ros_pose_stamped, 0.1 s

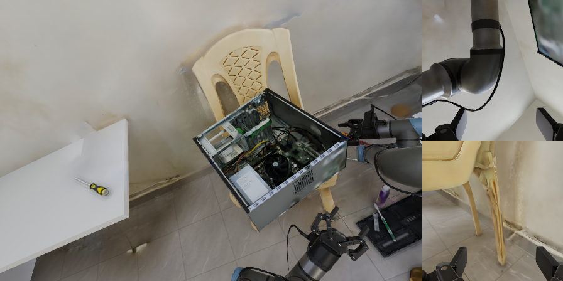R 760 -318 338, 48 83 -28, 87 -50 0, 88. L 268 -174 577, 47 -73 49, 62 67 40, 87. Camera -2 -10 1349, 66 24 -71, -5 -93 -35
right_pose: {position: {x: 0.7595, y: -0.3180, z: 0.3381}, orientation: {x: -0.692, y: -0.401, z: -0.520, w: 0.300}}
right_gripper: {position: 0.0876}
left_pose: {position: {x: 0.2679, y: -0.1736, z: 0.5770}, orientation: {x: 0.340, y: 0.373, z: -0.222, w: 0.834}}
left_gripper: {position: 0.0870}

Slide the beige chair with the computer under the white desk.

right_pose: {position: {x: 0.7596, y: -0.3180, z: 0.3383}, orientation: {x: -0.692, y: -0.402, z: -0.520, w: 0.299}}
left_pose: {position: {x: 0.2682, y: -0.1752, z: 0.4621}, orientation: {x: 0.296, y: 0.538, z: -0.247, w: 0.749}}
left_gripper: {position: 0.0872}
